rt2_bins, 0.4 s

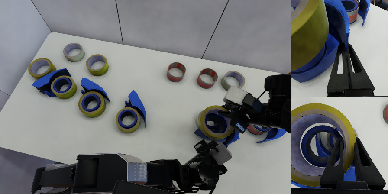R 324 -187 172, 30 51 -80, 94 -33 14, 16. L 228 -220 106, 69 -67 -27, -70 -72 0, 4. Camera 77 8 690, 41 10 -91, 23 -97 0

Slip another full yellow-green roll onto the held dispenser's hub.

0 130 125 121 133 131 128 255 128 128 128 128 128 128 255
